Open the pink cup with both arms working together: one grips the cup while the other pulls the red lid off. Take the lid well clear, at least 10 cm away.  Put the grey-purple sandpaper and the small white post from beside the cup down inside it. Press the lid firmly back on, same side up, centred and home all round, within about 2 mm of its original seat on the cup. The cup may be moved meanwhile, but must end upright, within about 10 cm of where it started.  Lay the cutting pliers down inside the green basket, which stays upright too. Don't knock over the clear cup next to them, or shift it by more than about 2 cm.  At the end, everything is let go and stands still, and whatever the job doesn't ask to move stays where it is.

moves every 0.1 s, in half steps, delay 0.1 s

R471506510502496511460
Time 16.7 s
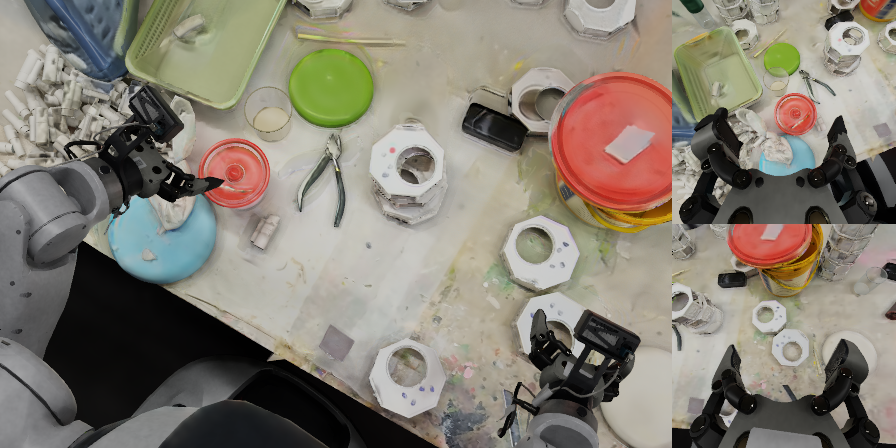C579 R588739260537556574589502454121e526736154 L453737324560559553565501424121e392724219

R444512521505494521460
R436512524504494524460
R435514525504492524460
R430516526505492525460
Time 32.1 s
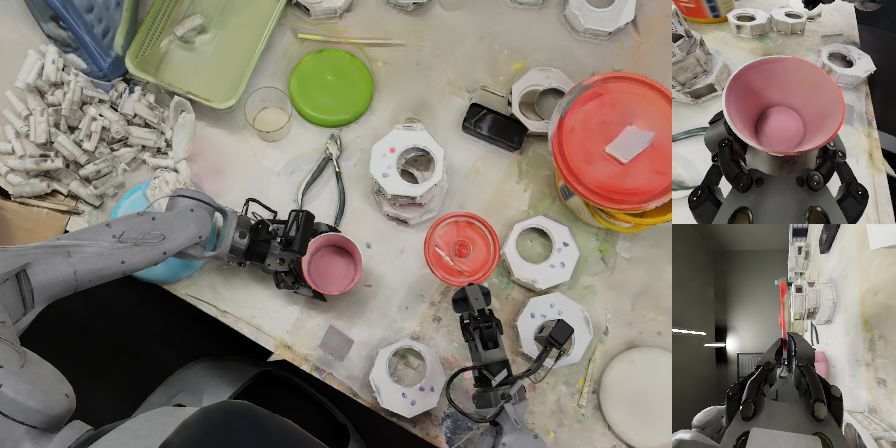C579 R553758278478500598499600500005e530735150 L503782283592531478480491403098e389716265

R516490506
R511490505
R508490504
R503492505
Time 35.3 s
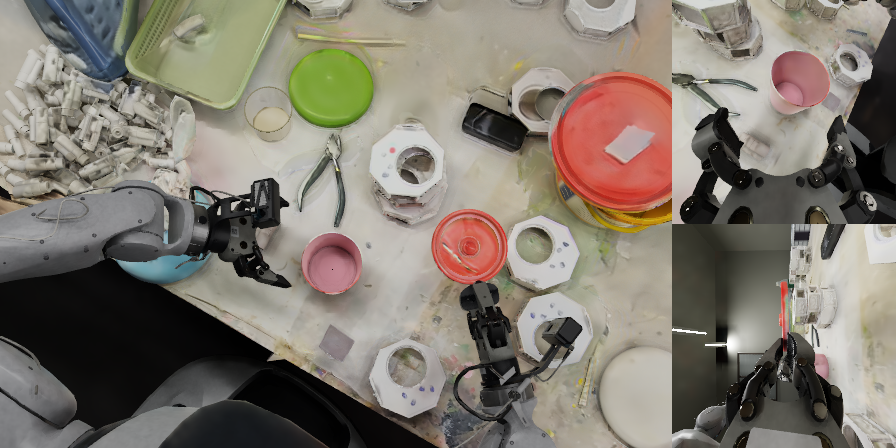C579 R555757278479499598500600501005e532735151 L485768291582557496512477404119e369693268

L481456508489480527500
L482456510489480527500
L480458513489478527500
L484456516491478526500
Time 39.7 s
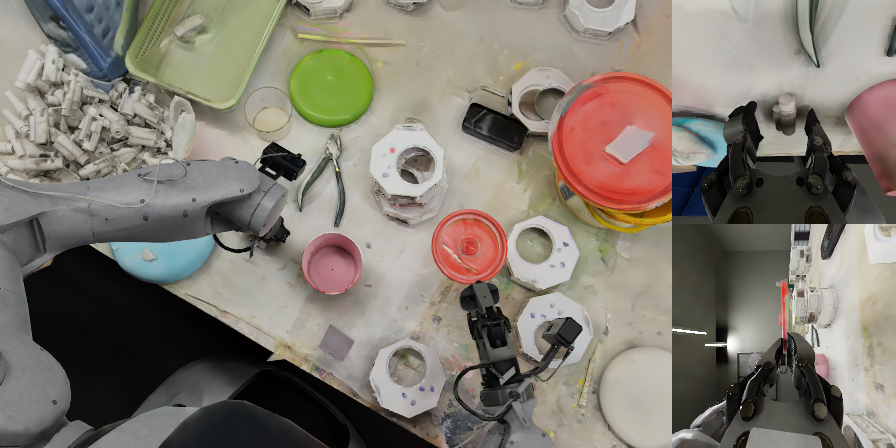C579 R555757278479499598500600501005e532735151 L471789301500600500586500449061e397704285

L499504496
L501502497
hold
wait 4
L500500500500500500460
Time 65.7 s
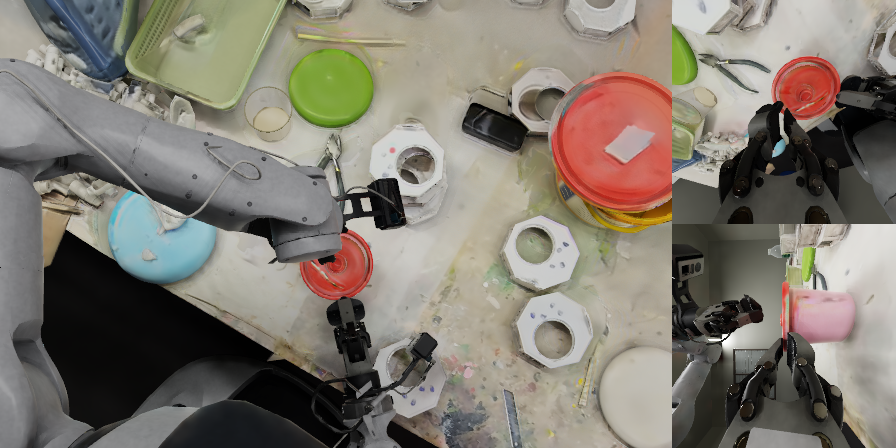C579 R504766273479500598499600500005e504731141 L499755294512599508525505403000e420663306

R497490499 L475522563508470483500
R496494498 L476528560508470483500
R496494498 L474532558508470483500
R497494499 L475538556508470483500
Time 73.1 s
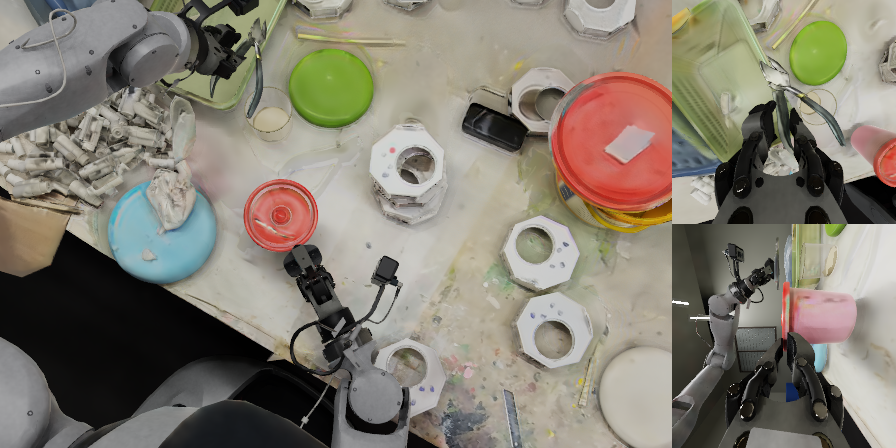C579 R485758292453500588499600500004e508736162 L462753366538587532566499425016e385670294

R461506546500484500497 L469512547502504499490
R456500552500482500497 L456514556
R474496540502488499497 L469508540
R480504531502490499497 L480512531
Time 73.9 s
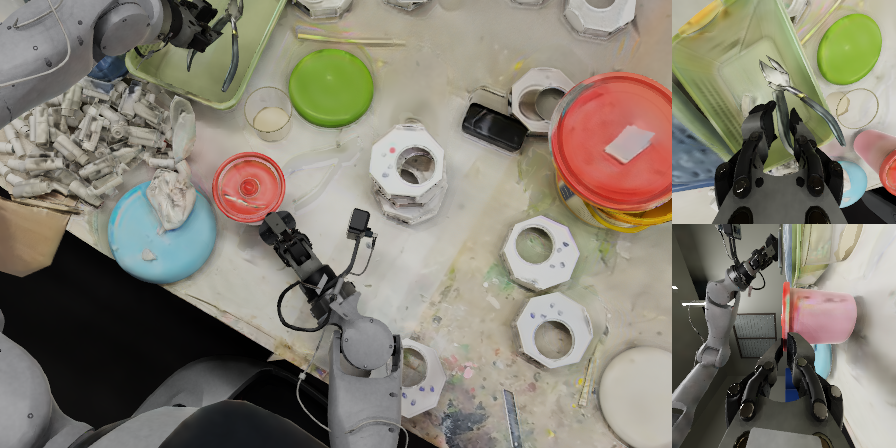C579 R474761305439499579499600500004e512735180 L452759379539586532565499424016e390673297

R491504516e521496524 L491508516501502502490
R493504512502496499497e523496520 L495506513
R496508508 L495504511e504514499
R498510508499496498496 L497502509e504514499
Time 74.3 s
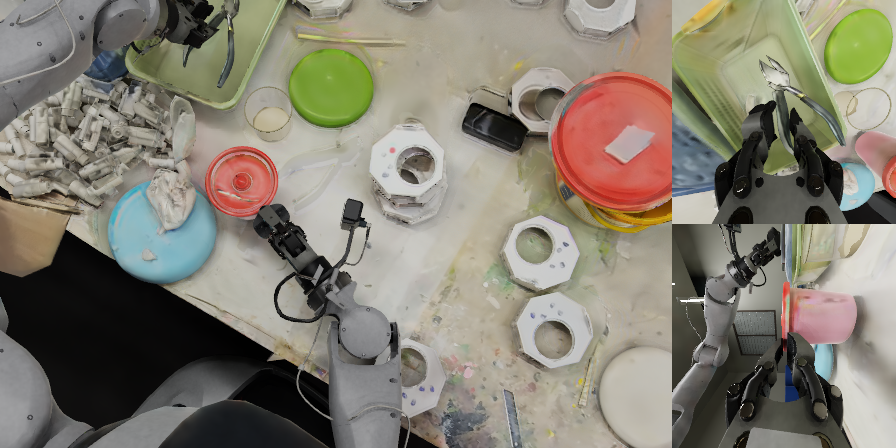C579 R472762307437499578499600500004e514734184 L450761381538587532564500423016e392674297

R495504511 L498502511
R495502511 L496502512
R497500507 L498498508
R501500504e513498508 L502496506
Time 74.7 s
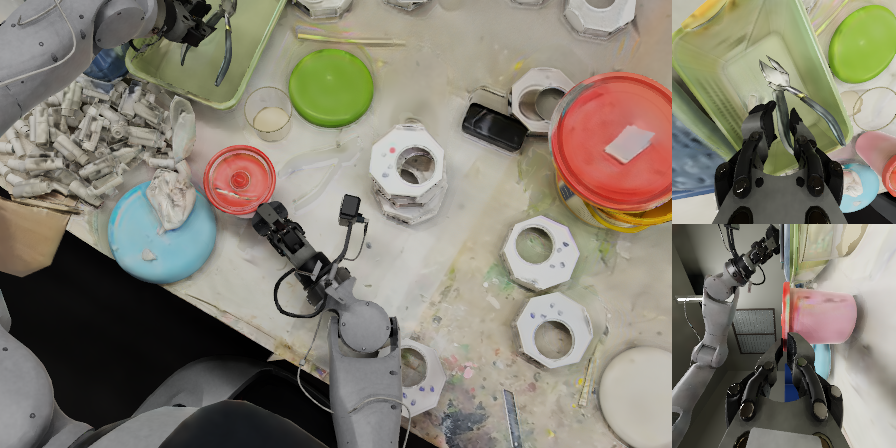C579 R471763308436500577500600500004e515733187 L449763382538587532564500423016e393676297

Re513500505 L503494505
R503504501 L503494505
R504504502 L503494505
R504502502 L503494505
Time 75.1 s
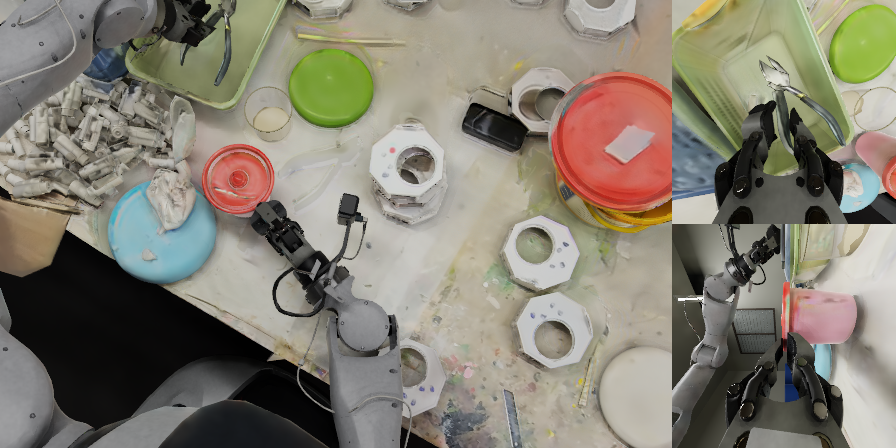C579 R470763308436500576499600500004e516733187 L449763383538587532564500423016e393676297

R504500502 L504496502
L501496502
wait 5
R500504500500498500496 L500530500
R500508500 L500560500
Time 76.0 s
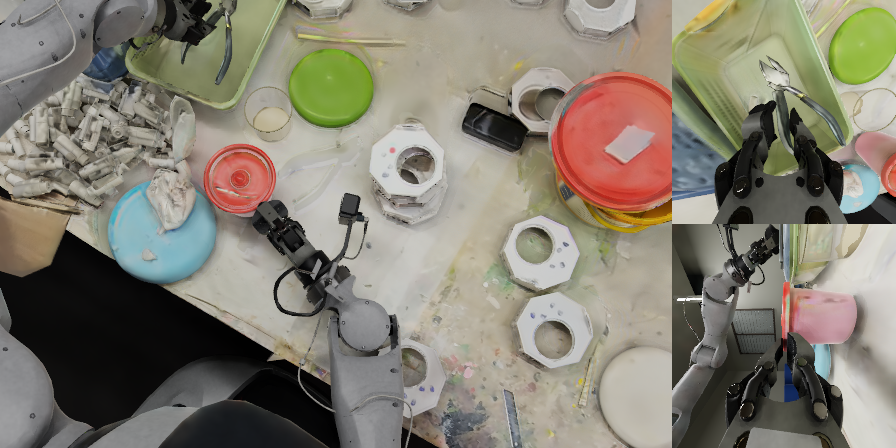C579 R471763309436500577500600500004e517733188 L449762383539586533564500423016e393676297

R499510498 L498566494
R497508499 L497568492
R497508499 L498564497
R497506499 L496568491
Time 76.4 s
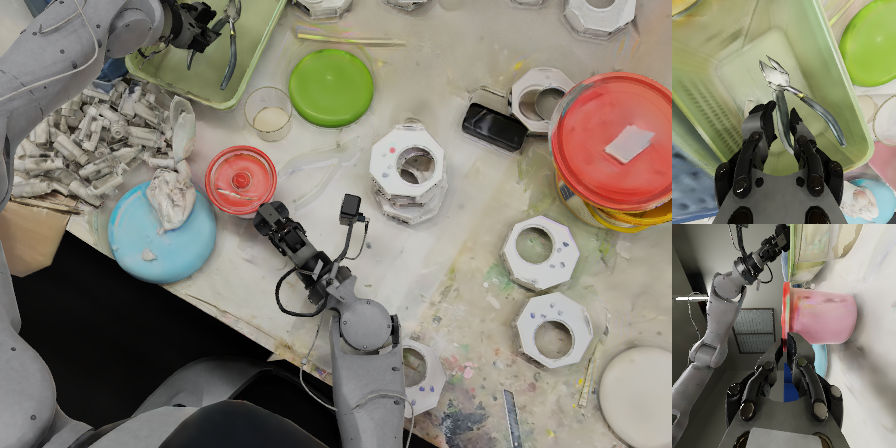C579 R471765309435500576500600500004e517733189 L450773384540586533564500423016e398681298

R498504501e513498505 L497542492
R498504501e514498507 L497534495
R498508497 L499532498
R498508497 L498536494
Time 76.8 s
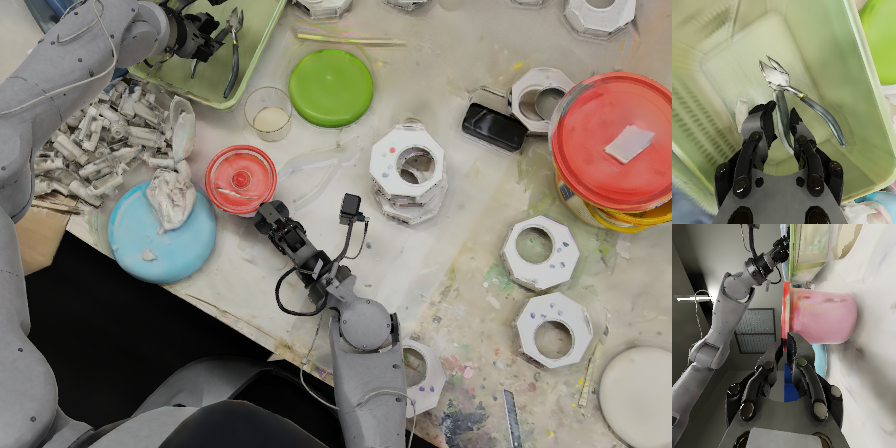C579 R471766309435500576500600500004e519732190 L449781384539586533564500423016e403686298

R499506498 L498532494
R499506498 L498526494
R499506498 L498522494
R497508499 L498520494
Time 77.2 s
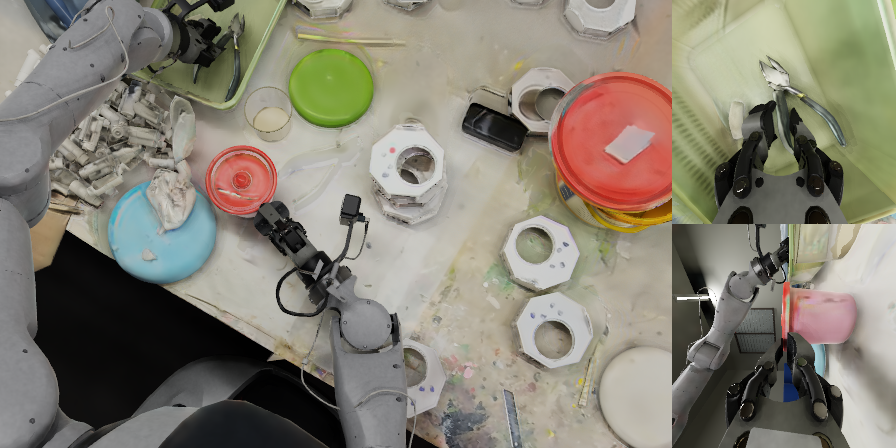C579 R471766309435499576500600501004e519732190 L449785384539586533564500423016e407689298

R497508499 L498520494
R498508497 L498520494
R498508497e514500503 L499518496
R498508497e514500503 L499514496
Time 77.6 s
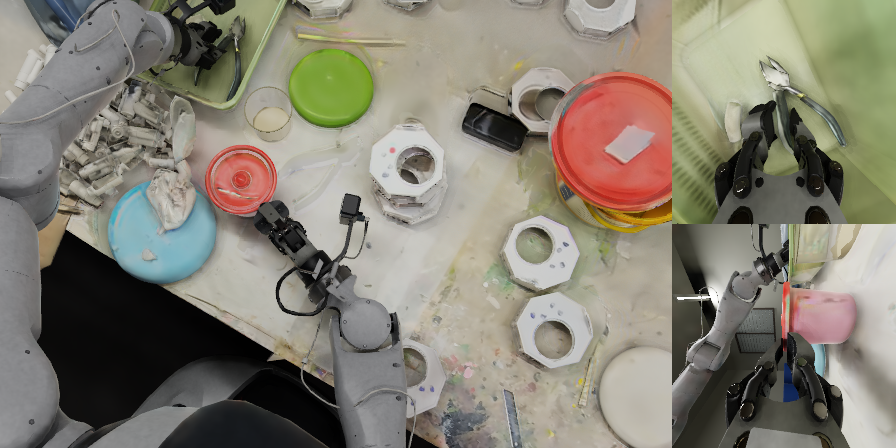C579 R471766309436499576499600501004e519732190 L449787384539586533564500423016e409690298

R499508496 L498510494
R499508496 L498508494
R501506497 L497508495
R499506498 L496506498
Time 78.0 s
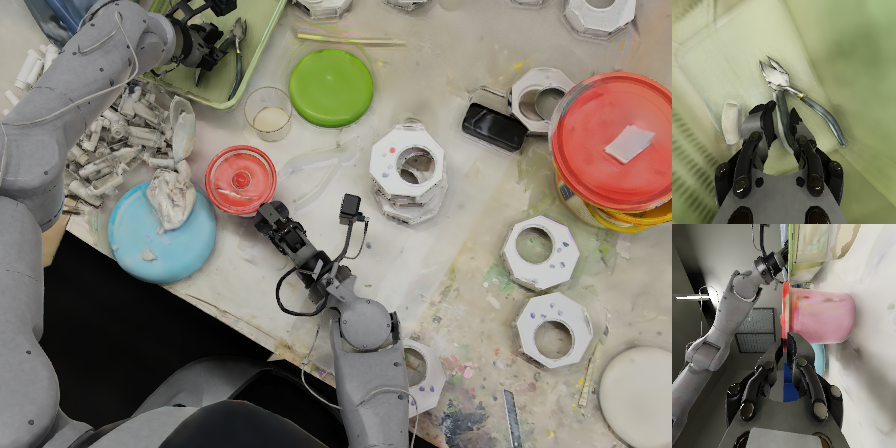C579 R471766309435499576500600501004e521732190 L450788384539586533564500423016e410691298

R499506498 L498506494
R499504498 L501504494
R499504498 L497504499
L494502502
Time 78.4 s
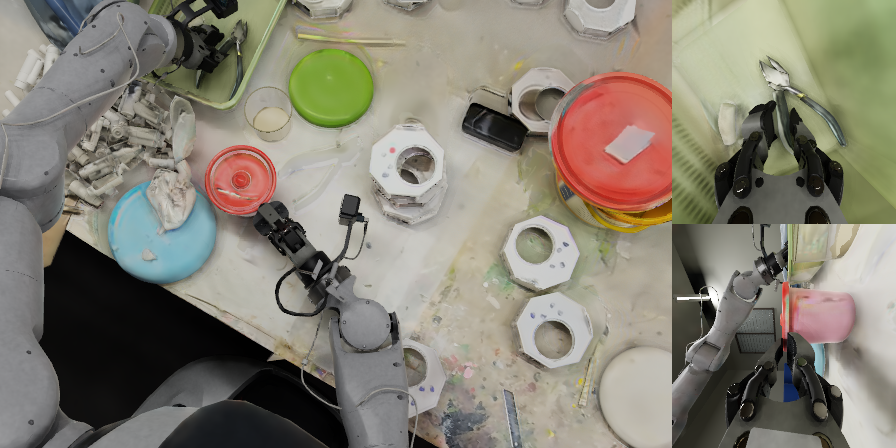C579 R471766309435499576500600500005e521732190 L450789383539586532564500423016e410691298

hold
L503500498
hold
hold
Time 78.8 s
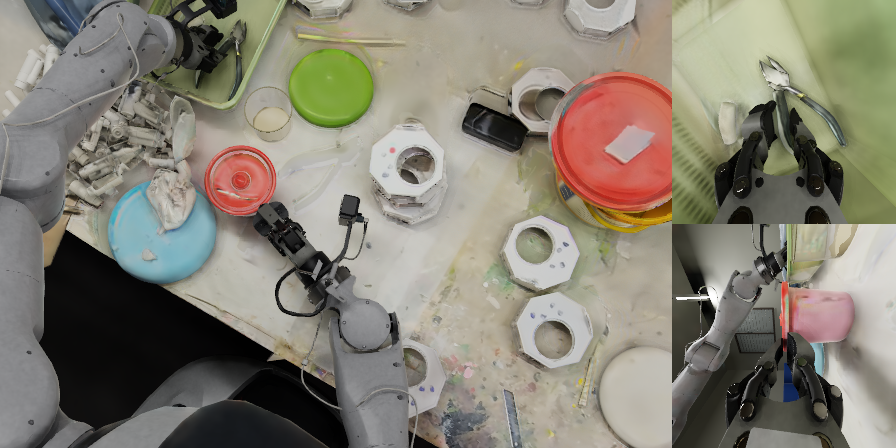C579 R471767309435500576500600500005e521732190 L449789383539586532564500423016e410691298

hold
R502500499500500500521 L498500501500500500514
R502500499500500500521 L498500501500500500512
R500498500503500501517 L500500500500502500510
R498492501 L503500498
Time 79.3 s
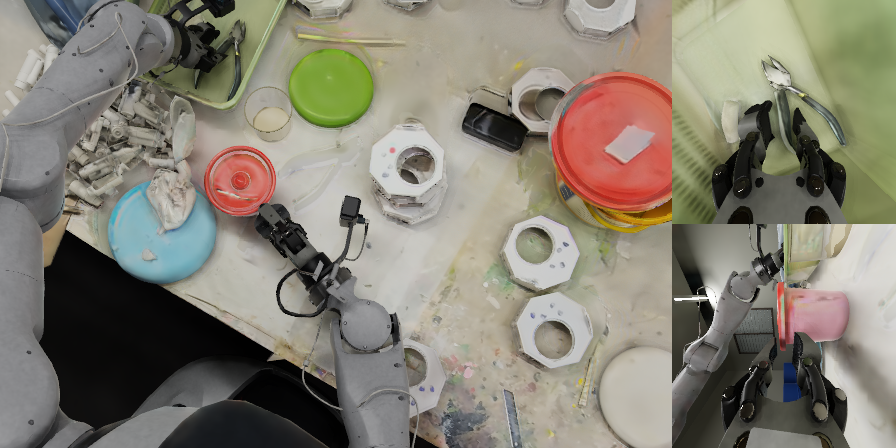C579 R471768308435501576500600499023e521732190 L449789383539586532564500423026e410691298

R498492504
R499492503 L504500499
R499494503
R514496485 L500470500
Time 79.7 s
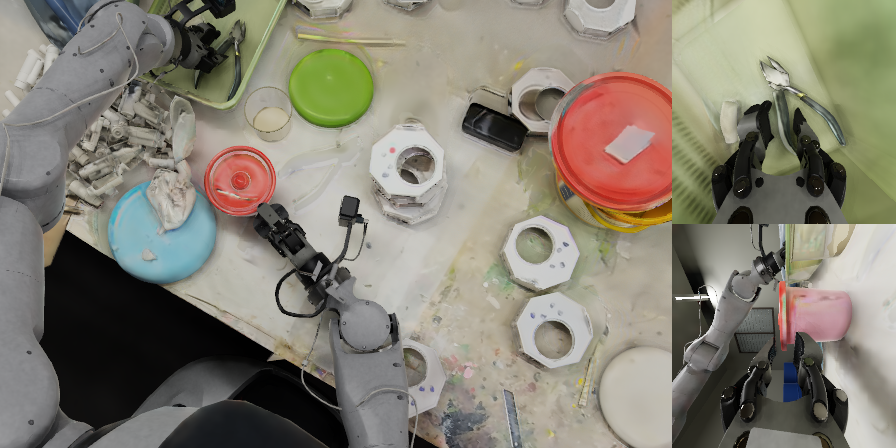C579 R471767308435500576500600500025e521732190 L449789383539586532563500423027e409691298

R529498471 L497440499
R529506471 L496440505
R525498469 L498438501
R525480466 L498436497
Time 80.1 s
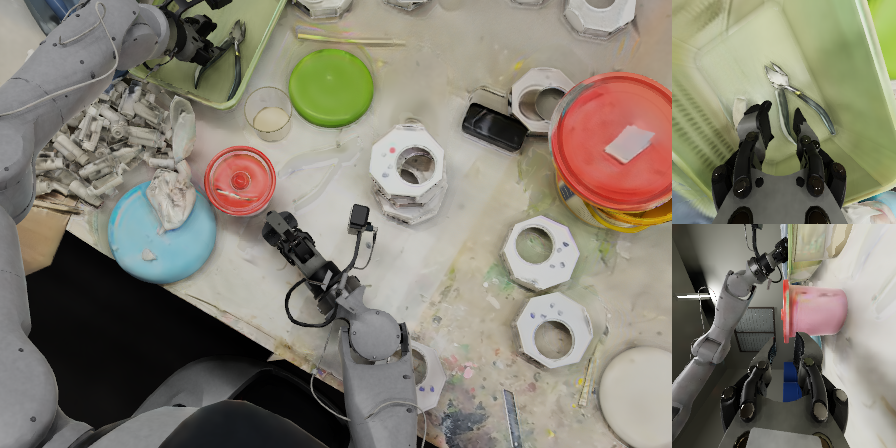C579 R475766304435499576500600501025e523734185 L449780382538587531563500422027e402685298

R528478466 L496428501
R520490477 L498454501
R515466480 L497438499
R515438480 L492412496
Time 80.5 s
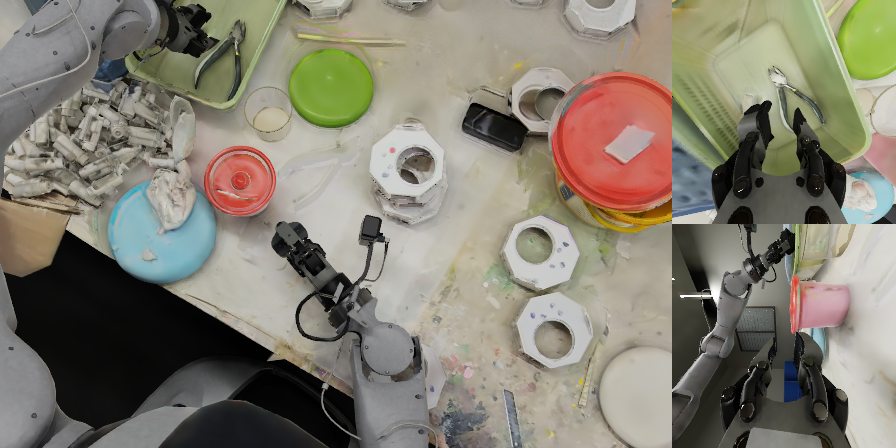C579 R479761299435499576500600501025e526736177 L448770381538587531563500422027e395679297

R510450486 L495428503
R504486492 L501470504e486500493
R499506496 Le497510495
R501506497
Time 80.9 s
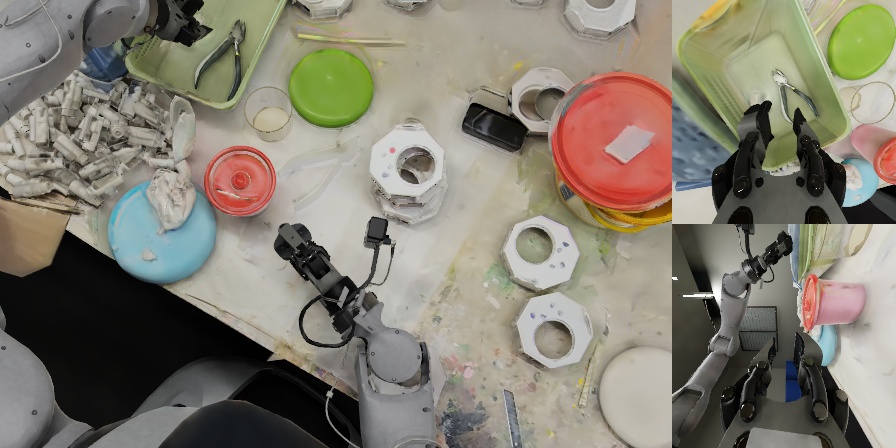C579 R481754298435499576500600501025e527736173 L447759382539586532563500423027e390675296

R501504497
R501504497
hold
hold
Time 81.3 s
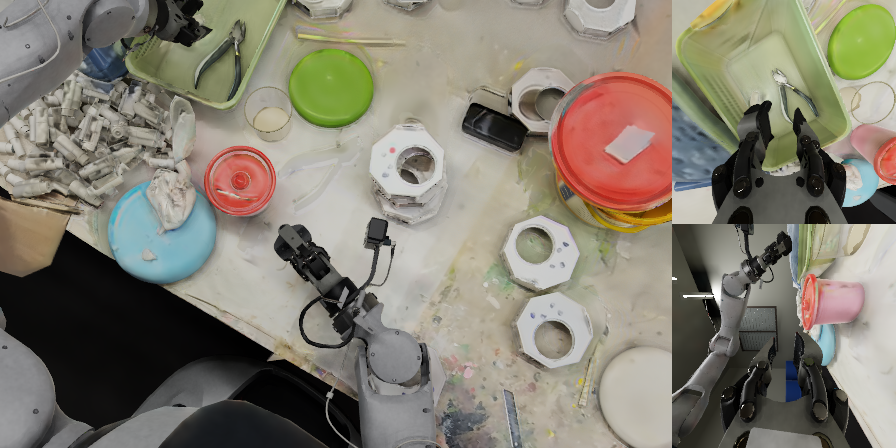C579 R481754297435499576500600501025e527737173 L447760381539586532563500423027e389675296

hold
hold
hold
hold
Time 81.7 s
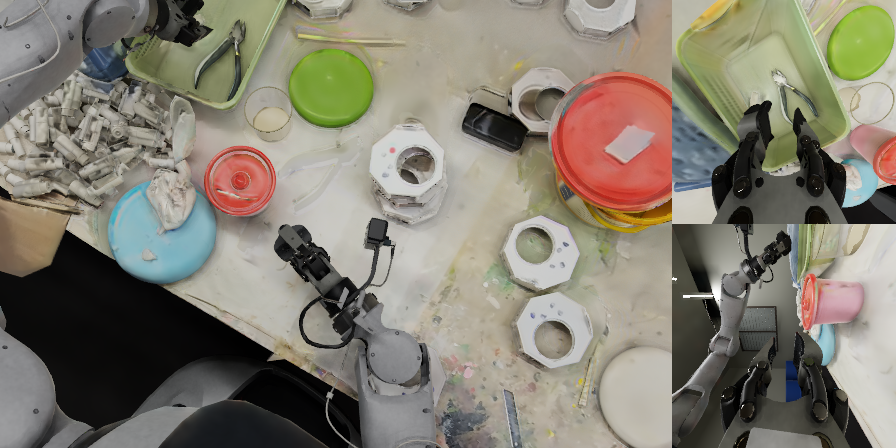C579 R481754297435499576500600501025e527737173 L447759381539586532563500423027e389675296

hold
hold
hold
hold
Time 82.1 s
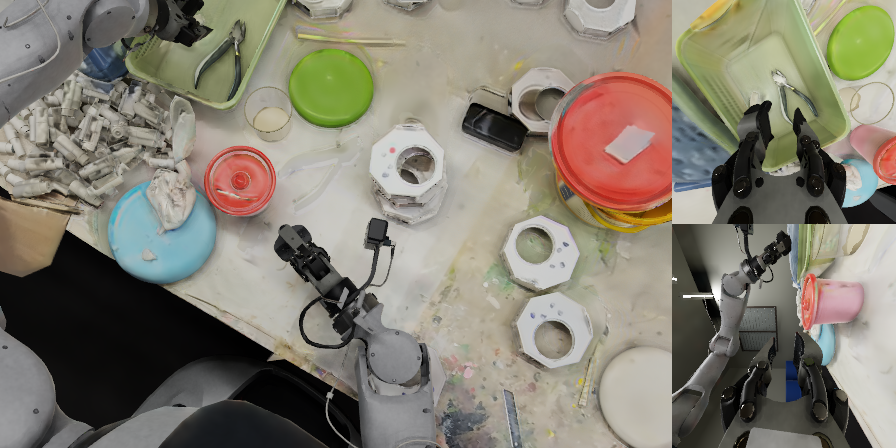C579 R481754297435499576500600501025e527737173 L447759381539586532563500423027e389675296

hold
hold
hold
hold
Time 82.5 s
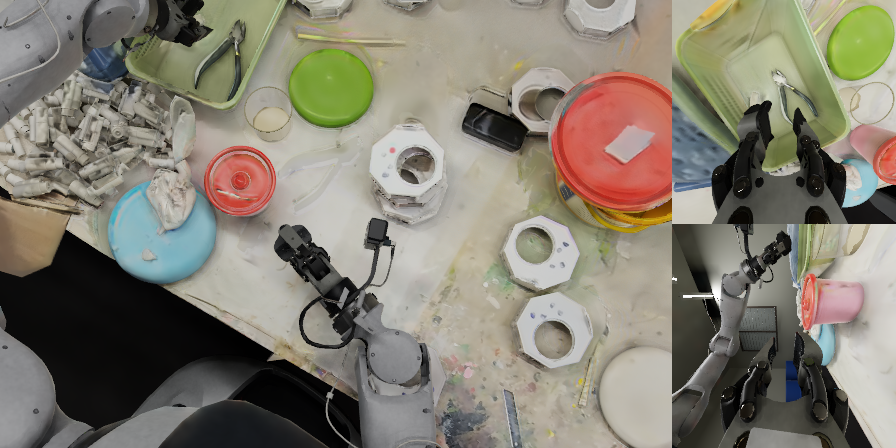C579 R481754297435499576500600501025e527737173 L447760381539586532563500423027e389675296

hold
hold
hold
hold
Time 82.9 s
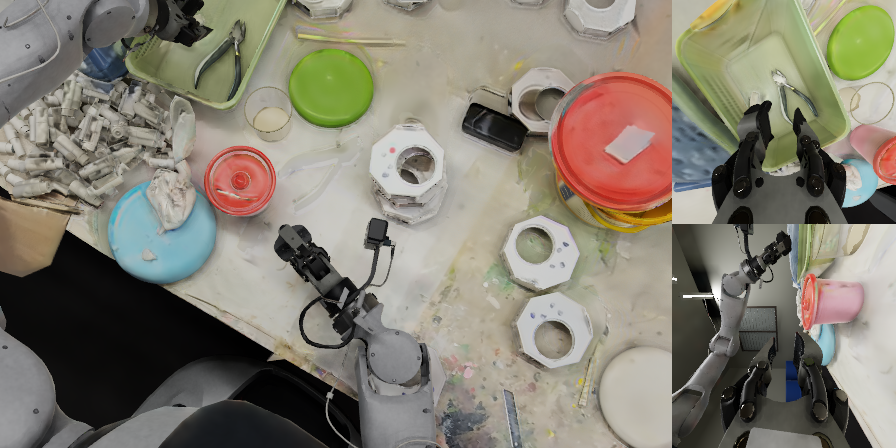C579 R481754297435499576500600501025e527737173 L447760381539586532563500423027e389675296

done
